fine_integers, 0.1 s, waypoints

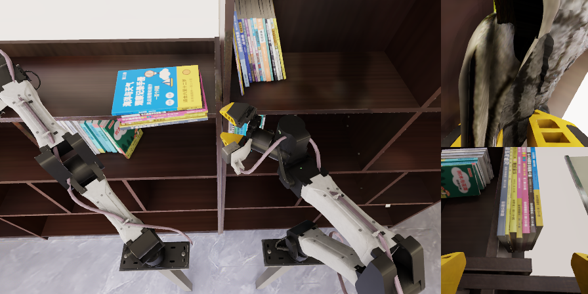R 258 -2 29, 53 85 -2, 2 1 100, 94. L 418 629 23, 51 60 -61, 22 60 77, 12. Camera -166 19 549, 56 -1 -83, -3 -100 0
25829,-173,2940,5704,19276,18912,9363,41831,62893,2299,5957,24399,11054,1233

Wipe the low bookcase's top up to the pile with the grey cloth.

25836,-198,2839,5800,19147,18933,9400,41661,62975,1791,5982,24465,11135,670
